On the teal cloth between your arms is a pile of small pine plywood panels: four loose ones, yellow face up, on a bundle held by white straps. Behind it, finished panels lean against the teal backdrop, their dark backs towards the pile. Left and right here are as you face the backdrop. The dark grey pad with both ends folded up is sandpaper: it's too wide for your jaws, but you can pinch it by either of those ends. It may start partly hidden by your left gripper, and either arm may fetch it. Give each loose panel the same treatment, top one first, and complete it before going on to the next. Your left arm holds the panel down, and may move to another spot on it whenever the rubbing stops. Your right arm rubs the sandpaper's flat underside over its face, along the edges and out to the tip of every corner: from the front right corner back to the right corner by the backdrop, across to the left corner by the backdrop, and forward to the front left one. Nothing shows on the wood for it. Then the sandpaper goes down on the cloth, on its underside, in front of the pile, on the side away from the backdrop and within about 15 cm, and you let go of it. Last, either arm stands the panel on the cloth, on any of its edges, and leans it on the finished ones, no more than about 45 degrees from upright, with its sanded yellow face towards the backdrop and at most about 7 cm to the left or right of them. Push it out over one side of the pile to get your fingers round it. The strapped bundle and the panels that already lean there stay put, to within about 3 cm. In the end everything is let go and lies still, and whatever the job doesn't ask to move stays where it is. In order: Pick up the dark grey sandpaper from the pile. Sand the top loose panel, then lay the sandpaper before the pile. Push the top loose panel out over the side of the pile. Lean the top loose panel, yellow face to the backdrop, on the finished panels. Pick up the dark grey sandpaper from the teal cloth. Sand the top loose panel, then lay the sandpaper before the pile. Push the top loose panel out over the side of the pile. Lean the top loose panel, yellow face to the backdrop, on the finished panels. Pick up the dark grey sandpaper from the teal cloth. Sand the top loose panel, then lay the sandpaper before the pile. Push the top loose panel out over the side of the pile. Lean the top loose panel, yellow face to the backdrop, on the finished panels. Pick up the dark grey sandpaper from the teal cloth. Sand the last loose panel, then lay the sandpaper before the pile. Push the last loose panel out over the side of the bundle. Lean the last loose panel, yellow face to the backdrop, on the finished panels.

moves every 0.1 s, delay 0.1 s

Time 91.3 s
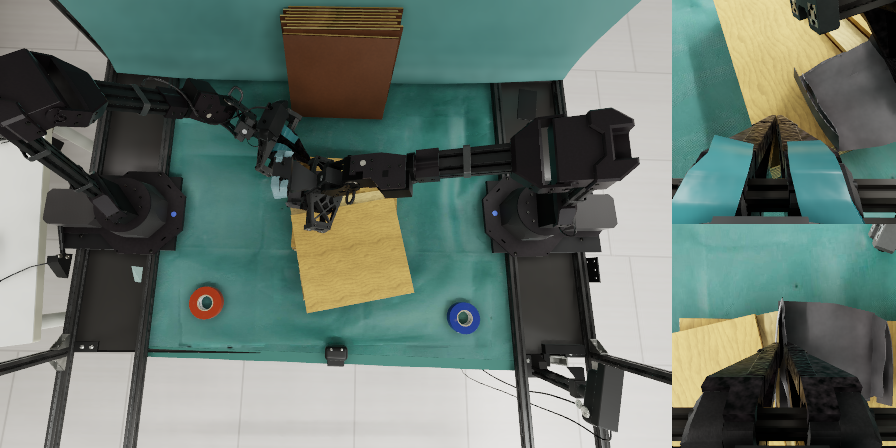C580 R484678287453588494504509600003 L489680313579552468462500407000

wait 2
L496492501501499499500
L491485500502498498500
L480473497503493497514
L471466494503489497506
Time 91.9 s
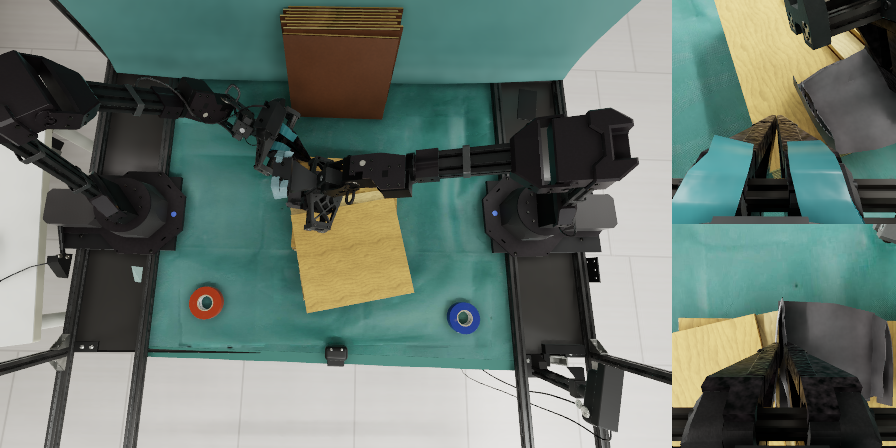C580 R484678287453588494504509600003 L487675312581550471464504407003

L467471476500483500506
L466480459496479504500
R501499503 L467489443492481505511
R501499506 L467494440490484505509
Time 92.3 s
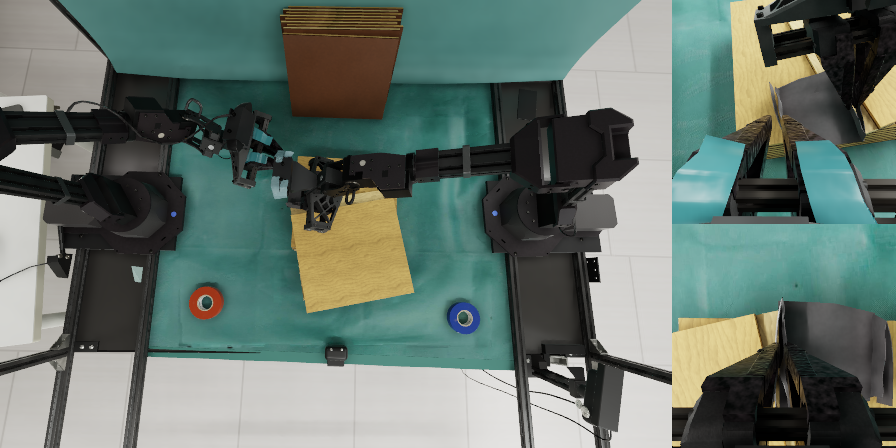C580 R484678287453588494504509600003 L477664300586550489486502401012

R501490507 L471498443487486507513
R500480507 L476500445485488508509
R513470507500503500498 L485503446485489511511
R524461505501504502498 L491505447485489514507
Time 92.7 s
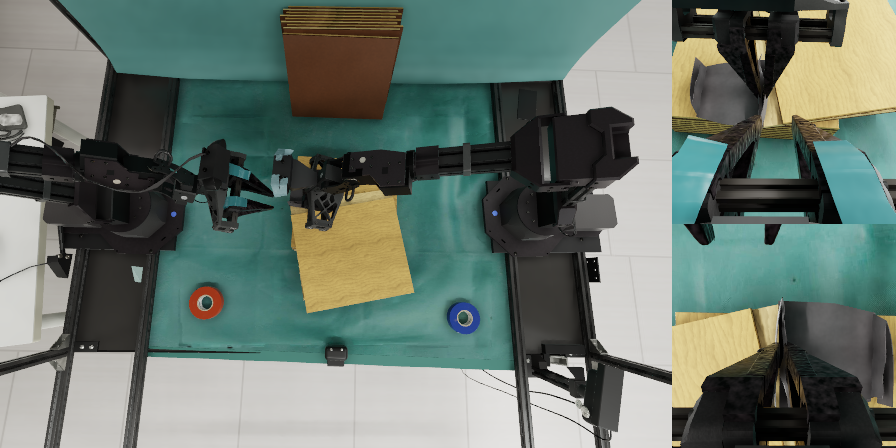C580 R486677289456590494505509599003 L470661279584554492502483401026

R545466499501507503498 L500505449486485517510
R562478494500509503498 L508503450487482519507
R570486491500509503498 L516505450489478521509
R572490486500508503498 L522505450491474522506
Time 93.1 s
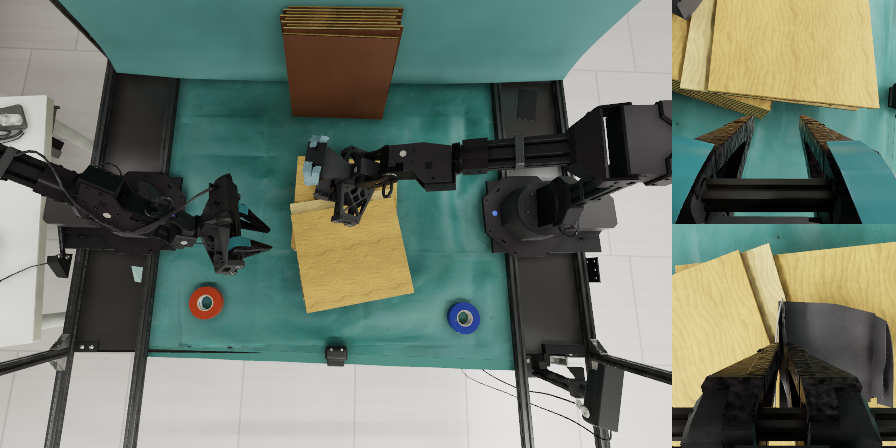C580 R506669289455589499517510598003 L472661261572570497527468409038

R572491486501507502498 L526506451492469522508
R573494486501507502498 L526506451493466521506
R572496488501507501498 L527505451492464520508
R570497488501507501498 L527505452492463520506
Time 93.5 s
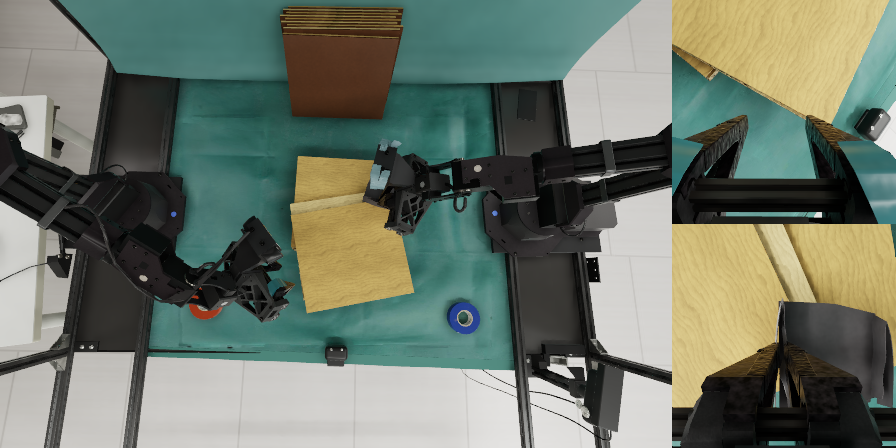C580 R533666285454589504529511595003 L481663242549586512569471434047

R560499490501506500498 L531509457492461521507
R549500492501504500498 L536511461492460520505
R533501495 L541516475492461519506
R522502496501501499498 L546519489493462517500
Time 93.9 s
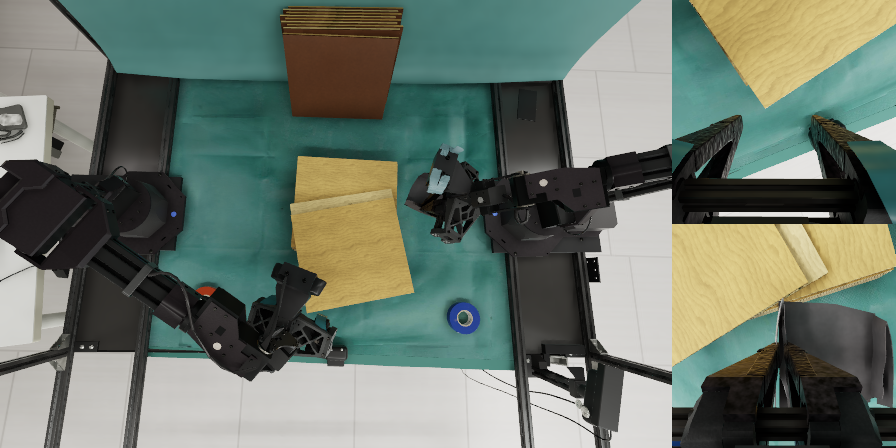C580 R551665282453588507536512593003 L493668225518597517596486476055

R511502498 L547518502493466514500
R504502498 L544517507494471510500
R500502499 L532511508495480506500
R499503498 L522506507496487503500
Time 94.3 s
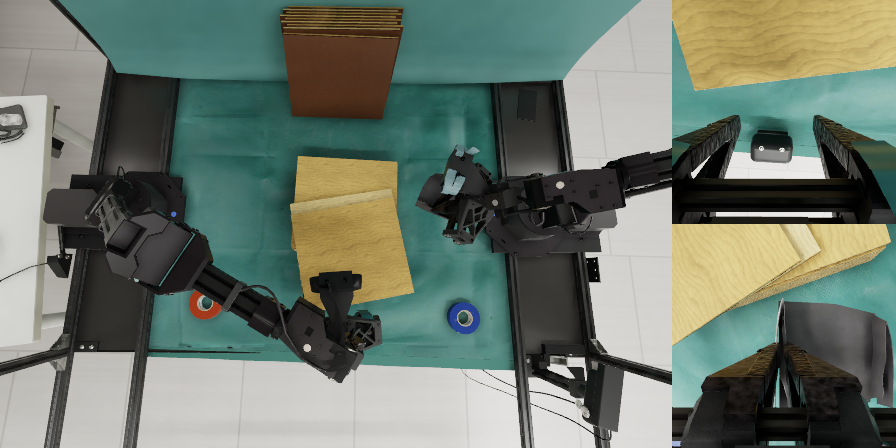C580 R554665282453588508537511592003 L507676225498599512599501512057

R499503498 L512509505498493501500
R499502498 L506515506500496500500
L503518506
L501520508
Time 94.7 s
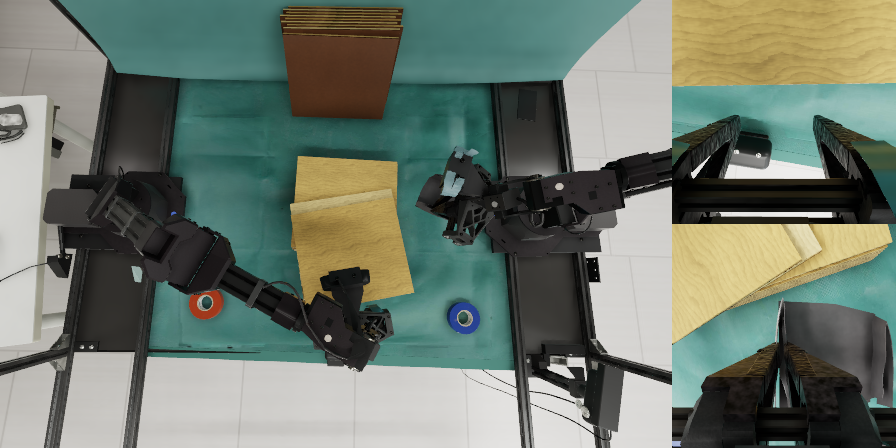C580 R554665282454588508536511593003 L510682224497600509599502516057

L501512508
L501504508
L500500509
L500499509
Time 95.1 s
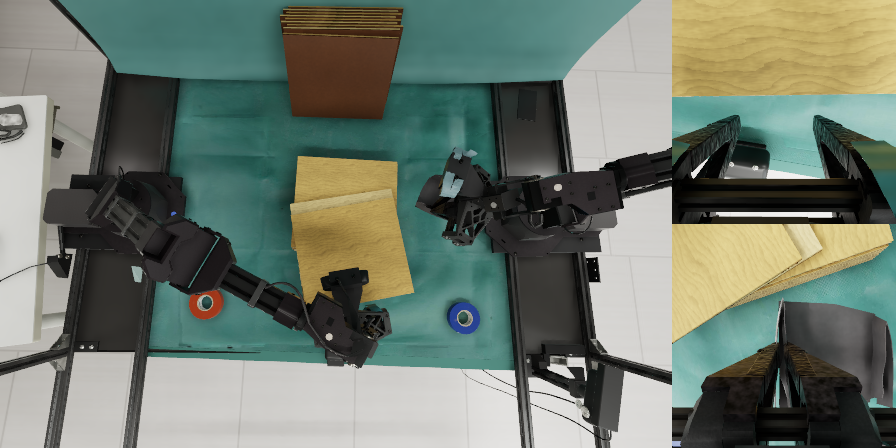C580 R554666282454588508536510593003 L510685224497600509599502516057

L500499509
L502496507
L502495505
L501495503
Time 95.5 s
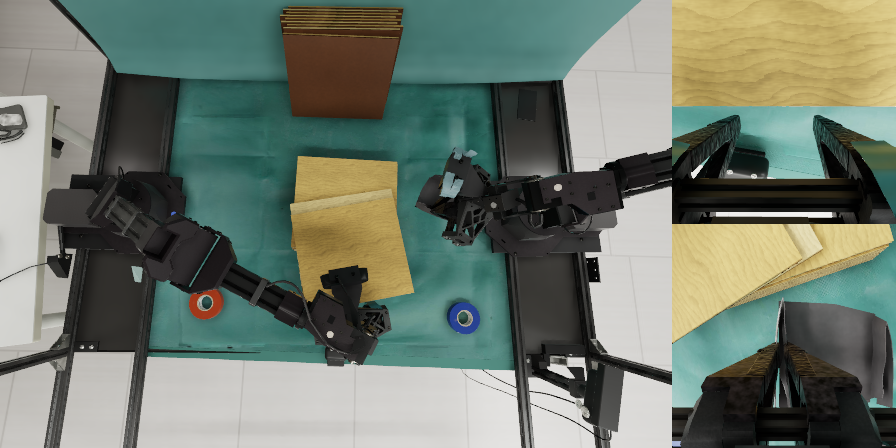C580 R554666282454588508536510593003 L510686226496599510598502518057

L501495500
L500496499
L500496499
L500496500
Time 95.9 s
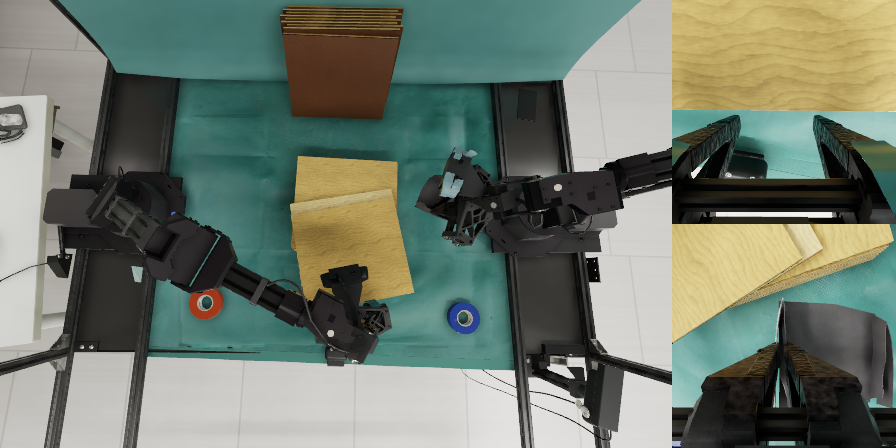C580 R554666282454588508536510593003 L510686226496599510598502518057

L500497500
hold
hold
hold
